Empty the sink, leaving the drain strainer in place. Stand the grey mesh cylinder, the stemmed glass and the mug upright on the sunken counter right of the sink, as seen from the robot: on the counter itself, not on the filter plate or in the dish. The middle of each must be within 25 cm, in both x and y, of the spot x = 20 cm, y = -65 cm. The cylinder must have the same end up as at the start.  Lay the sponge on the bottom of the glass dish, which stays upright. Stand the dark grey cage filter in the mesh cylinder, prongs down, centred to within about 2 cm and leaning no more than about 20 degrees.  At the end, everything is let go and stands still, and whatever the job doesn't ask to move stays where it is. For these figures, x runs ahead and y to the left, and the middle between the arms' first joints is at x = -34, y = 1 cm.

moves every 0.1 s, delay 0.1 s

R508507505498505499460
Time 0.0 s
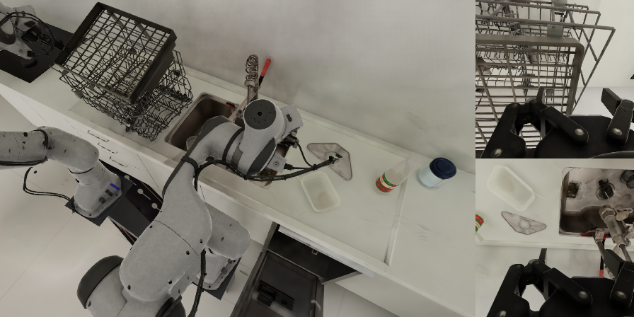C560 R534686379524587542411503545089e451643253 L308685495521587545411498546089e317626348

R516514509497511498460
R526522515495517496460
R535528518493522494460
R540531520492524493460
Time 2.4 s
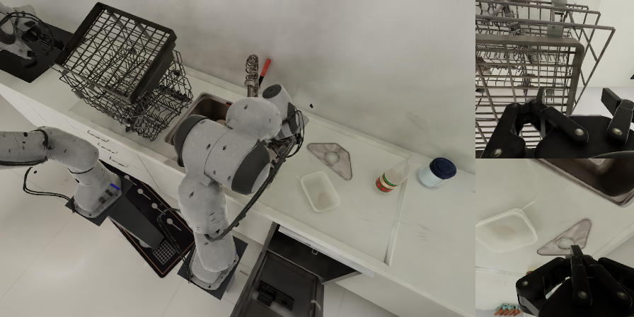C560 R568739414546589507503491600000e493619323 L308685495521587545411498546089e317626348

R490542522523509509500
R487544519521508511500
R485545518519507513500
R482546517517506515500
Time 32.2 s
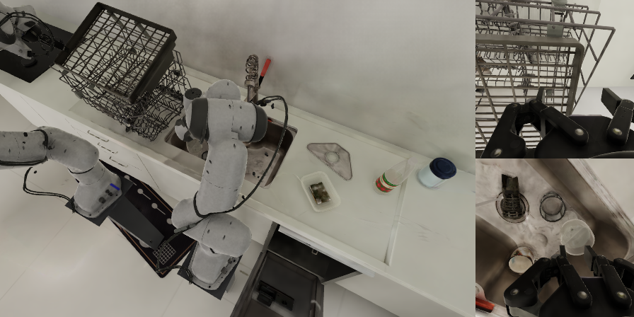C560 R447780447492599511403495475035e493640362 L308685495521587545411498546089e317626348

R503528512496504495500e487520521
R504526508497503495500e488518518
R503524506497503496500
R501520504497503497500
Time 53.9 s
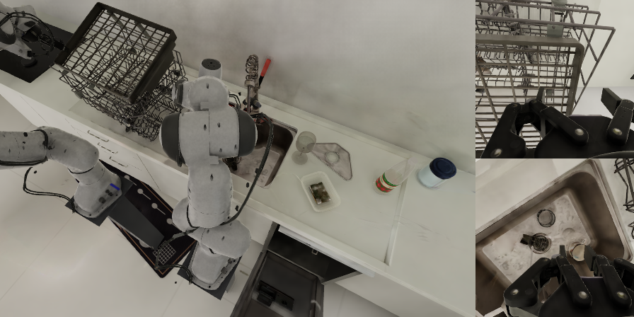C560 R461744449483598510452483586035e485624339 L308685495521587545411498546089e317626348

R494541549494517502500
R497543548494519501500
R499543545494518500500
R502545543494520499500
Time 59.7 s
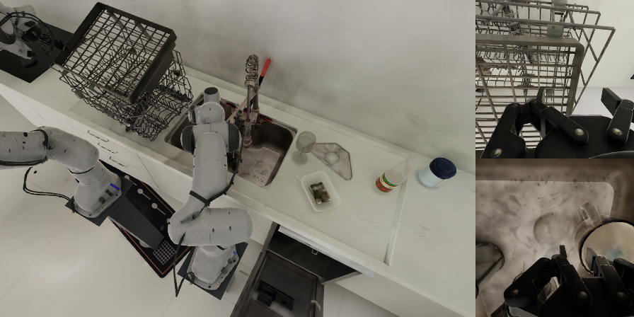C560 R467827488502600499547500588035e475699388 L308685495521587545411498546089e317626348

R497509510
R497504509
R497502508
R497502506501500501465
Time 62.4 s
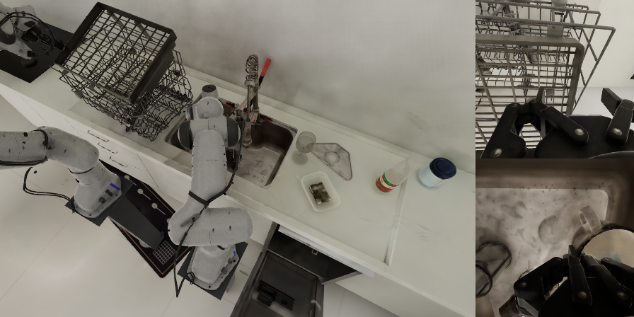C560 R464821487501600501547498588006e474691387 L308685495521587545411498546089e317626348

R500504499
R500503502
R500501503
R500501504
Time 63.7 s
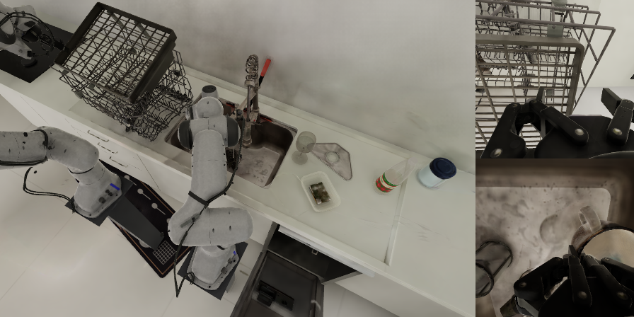C560 R464821486501600501547499588006e474690387 L308685495521587545411498546089e317626348

R499502500
hold
hold
hold
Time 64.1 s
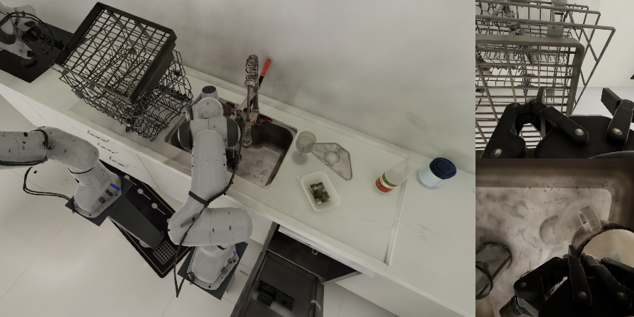C560 R464822486501600501547499588006e474691387 L308685495521587545411498546089e317626348

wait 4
R501481498
R501463496
R500444481499498500494
R498430463498496500494
R495441461498496500494
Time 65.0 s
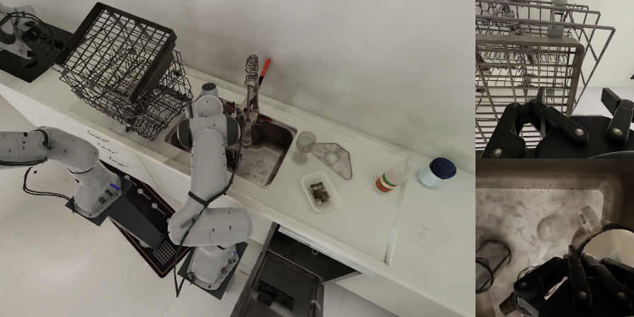C560 R464818488502600502547497588006e474688387 L308685495521587545411498546089e317626348

R494441446497494500494
R494443435497493501494
R494442426498491501494
R496455439499493501494
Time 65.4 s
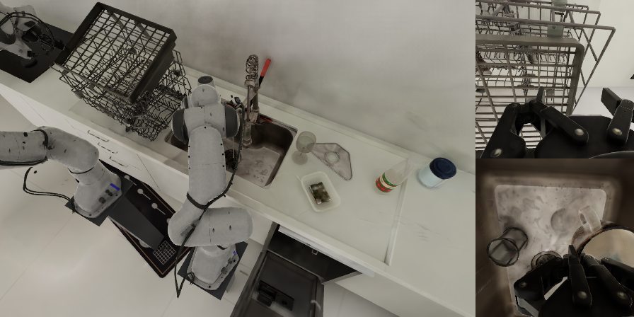C560 R463800478502600500544499590006e474668382 L308685495521587545411498546089e317626348

R494451436499492501494
R493450434500491501494
R491447429500490501494
R493457443501492501494
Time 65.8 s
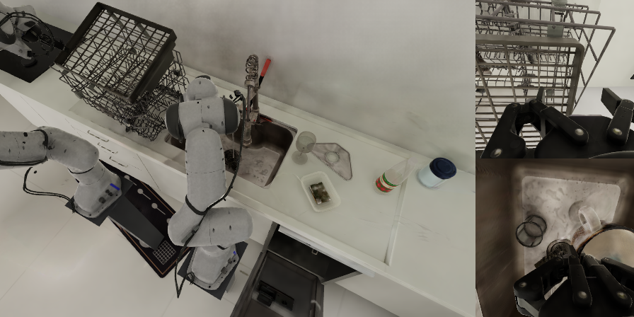C560 R462788464502600497539502592006e474651373 L308685495521587545411498546089e317626348

R494455441501492501494
R495452439502491501494
R496447432502490501494
R497457445502492501494
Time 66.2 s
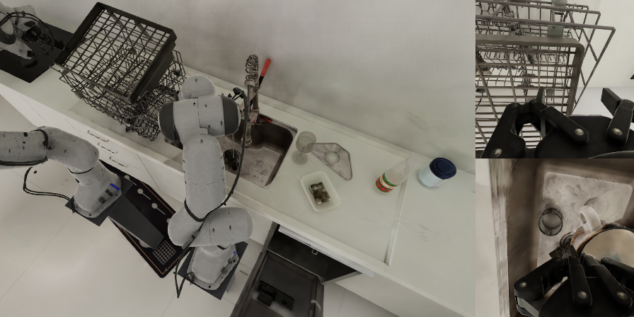C560 R460778452502600496535503594006e474640363 L308685495521587545411498546089e317626348

R498453441502492501494
R503450437502491501494
R506446430501490501494
R506456442501492500494
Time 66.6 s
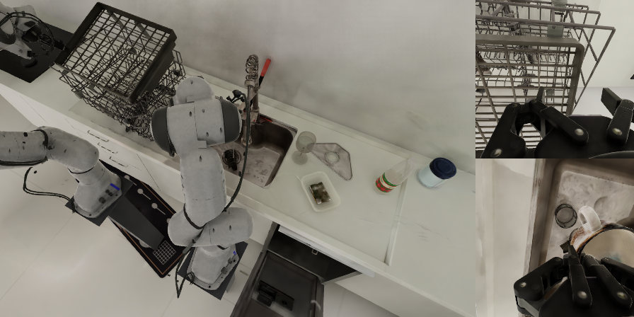C560 R460765437502600497528503596006e475628347 L308685495521587545411498546089e317626348

R512453439501493500494
R516451437501493500494
R524449433501492500494
R520459447502493500494
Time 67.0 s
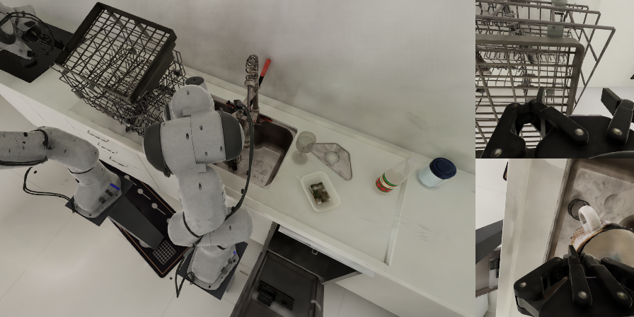C560 R462753423501600496523504597006e477620329 L308685495521587545411498546089e317626348

R524458446502494500494
R526463450502495500494
R530465452502495500494
R533467456503496500494
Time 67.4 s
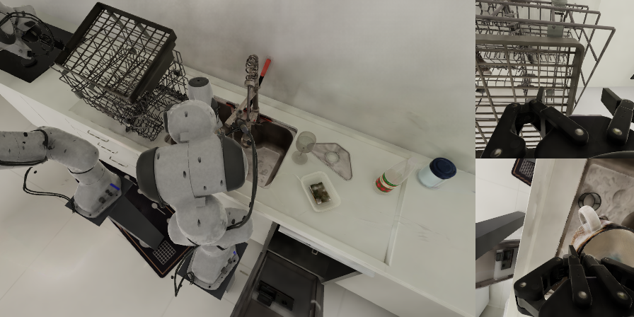C560 R468742410501600496520504598006e478617310 L308685495521587545411498546089e317626348

R535469459503496499494
R536471461503496499494
R537473463503496499494
R540476465503496499494
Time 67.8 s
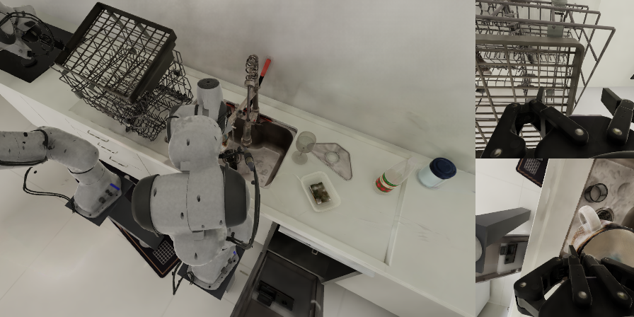C560 R477734400499600496518504598006e479617294 L308685495521587545411498546089e317626348

R543477467503496498494
R546480469503496497494
R549482471503496496494
R551485473503496496494
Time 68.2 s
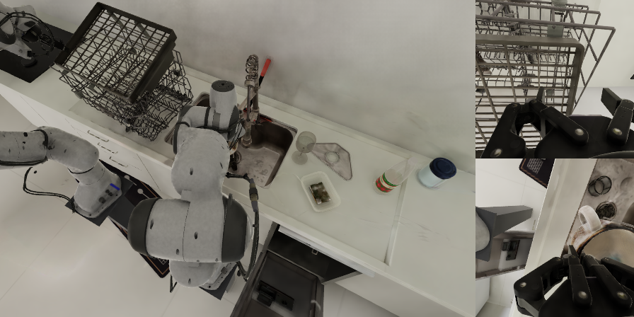C560 R488728392497600497517503598006e479620282 L308685495521587545411498546089e317626348

R552488475503496496494
R553492478502497496494
R554494481502497496494
R555498485501497496494
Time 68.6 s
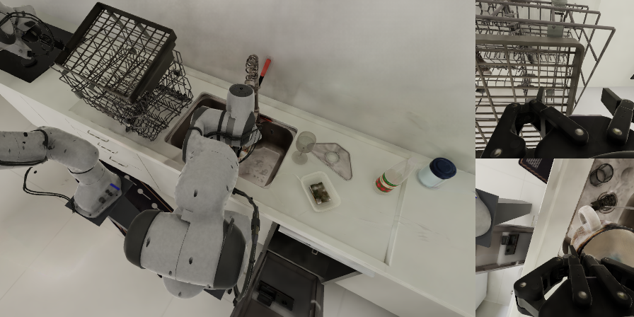C560 R501725386497600500516501599006e478622275 L308685495521587545411498546089e317626348

R555501487501496496494
R555504491500496495494
R556506496500496495494
R558509500501497495494
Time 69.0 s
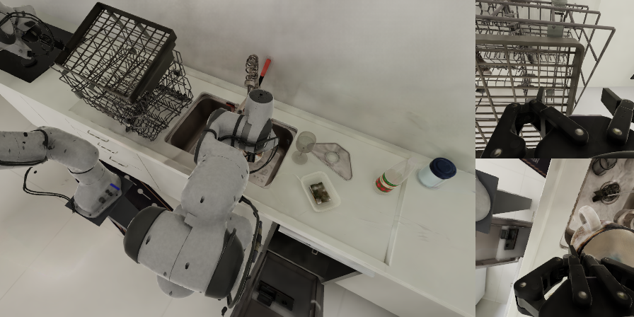C560 R514726382496600500516500599006e478623275 L308685495521587545411498546089e317626348

R559511503500497495494
R560514504500497495494
R559516505500496495494
R558519505499496495494
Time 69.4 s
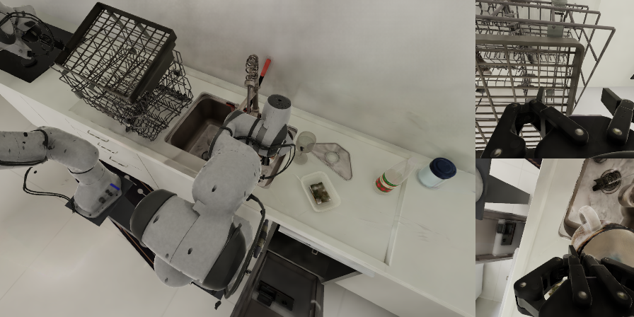C560 R528729381496600501516499599006e479620281 L308685495521587545411498546089e317626348

R557522505499496495494
R555525506499496494494
R553528506499496495494
R550532506499496495494
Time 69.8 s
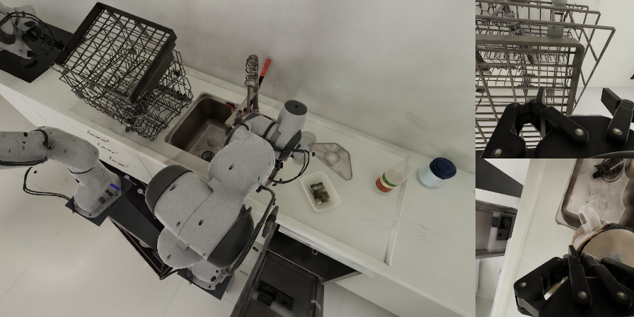C560 R541736382497600502515498599006e484618291 L308685495521587545411498546089e317626348

R547534507499496496494
R543537508499497496494
R540539509500497497494
R535542509500497497494
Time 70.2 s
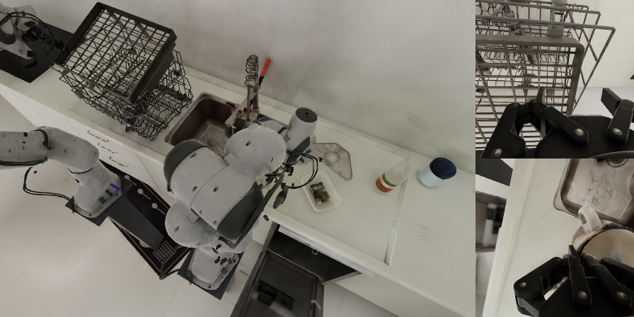C560 R552746382499600501515499599006e489617304 L308685495521587545411498546089e317626348

R531544508500497497494
R523544507500497497494
R516541506500496498494
R511534505500496498494
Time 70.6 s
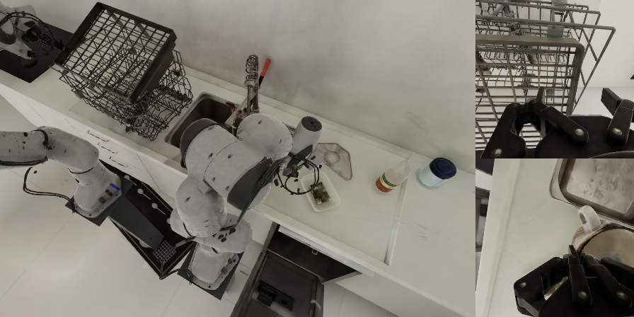C560 R558756383499600501515499599006e494618317 L308685495521587545411498546089e317626348

R507528505500496498494
R505522507501496498494
R503518507501496498494
R503512507501497498494
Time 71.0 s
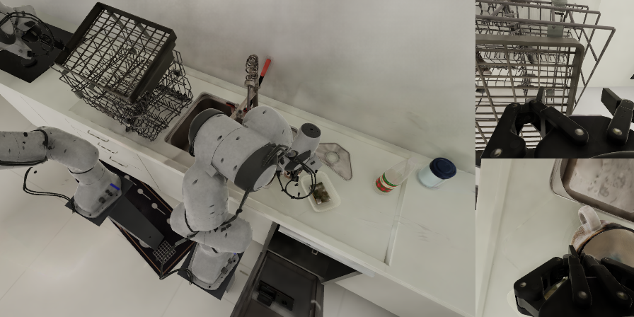C560 R560767383499600500515500599006e497621328 L308685495521587545411498546089e317626348

R503510506501497498494
R503509505502497498494
R503509505502497498494
R502510504502497498494
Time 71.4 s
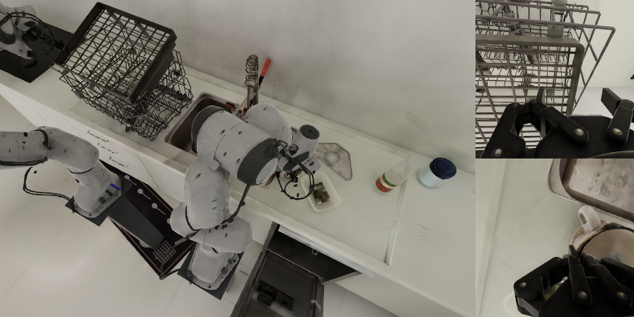C560 R560770384499600500515500599006e498622331 L308685495521587545411498546089e317626348

R502510503501496498494
R503509503501496498494
R503506503501497498494
R503503503502497498494
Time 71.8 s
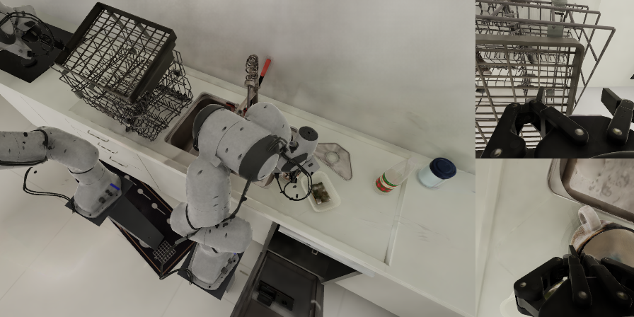C560 R560773384500600500515500599006e499623334 L308685495521587545411498546089e317626348

R503501503502497498494
R503500503502497499494
R503500502502497499494
R502500501501498499494
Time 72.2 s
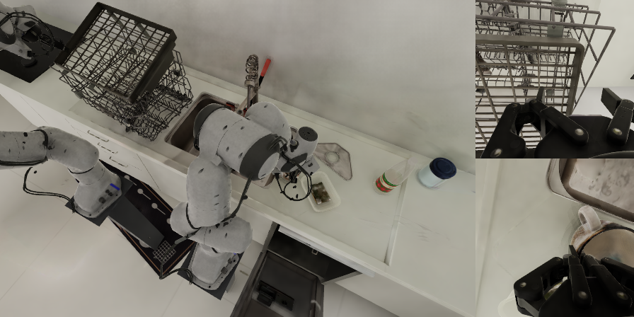C560 R561773384500600500514500599006e499624335 L308685495521587545411498546089e317626348

hold
hold
hold
hold
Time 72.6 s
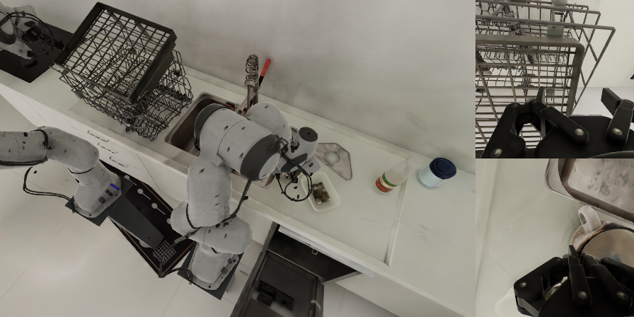C560 R561773385501600501513499599006e499624335 L308685495521587545411498546089e317626348

hold
hold
R500500499500500500529
R500500499500500500529
R499500499500499500528
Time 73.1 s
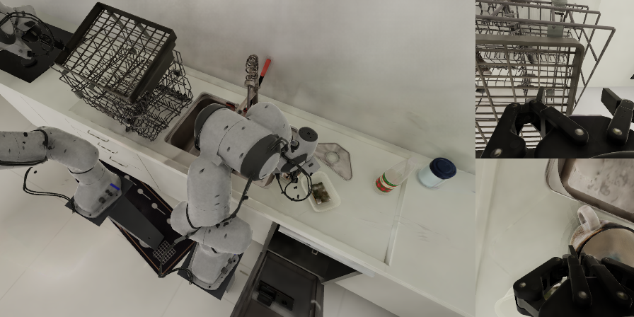C560 R561773385501600502513498599012e499624335 L308685495521587545411498546089e317626348

R497500498500499500519
R497486497499500501510
R497471497
R496456496
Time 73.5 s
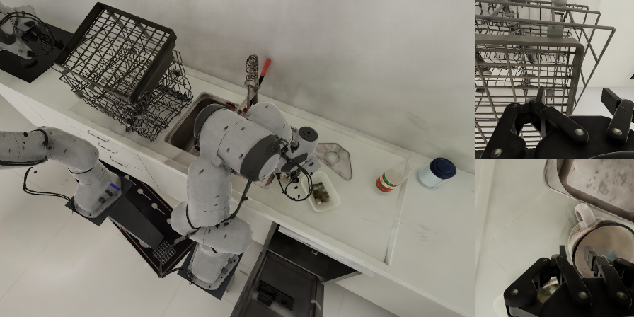C560 R562772386502600502511498599036e499623333 L308685495521587545411498546089e317626348

R495445495
R488437497499499501500
R481434498499496500500
R470438500498490498500
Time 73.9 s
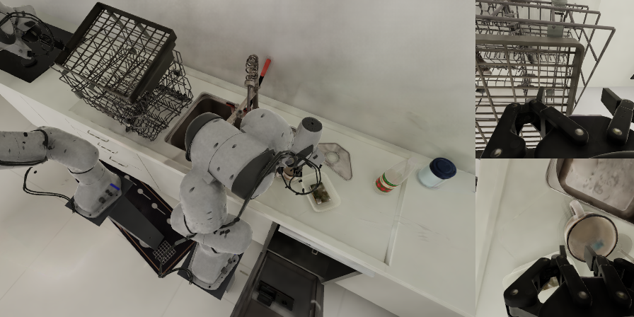C560 R562757386503600502509498600036e495619321 L308685495521587545411498546089e317626348

R461442501498485497500
R454454502498482496500
R451465501498482496500
R449477501498482496500
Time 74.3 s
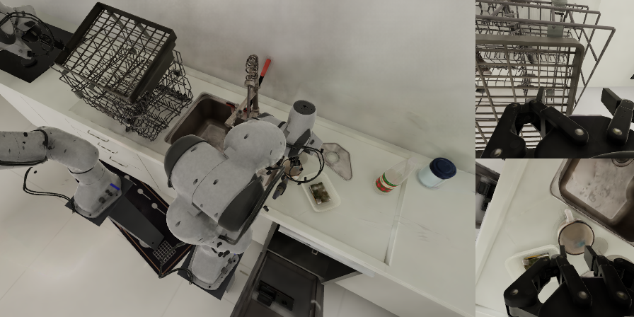C560 R555739388507600503493498600036e488617304 L308685495521587545411498546089e317626348

R449485501498481496500
R448493502498481497500
R448497502498481497500
R448501502498480497500
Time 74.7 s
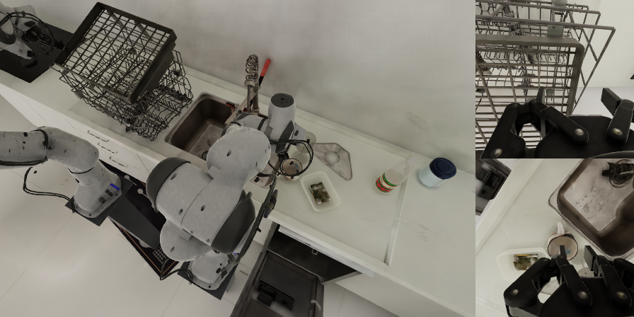C560 R541734391511599505474498596036e483617294 L308685495521587545411498546089e317626348

R449503502498480497500
R450506503499481497500
R451508505499481498500
R452510506500481498500
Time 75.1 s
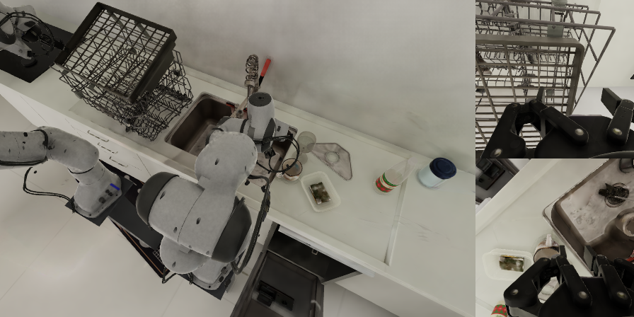C560 R528733393513599506457500590036e481618289 L308685495521587545411498546089e317626348

R453512508500481498500
R454514509500482498500
R454515510499482498500
R455516512499483498500
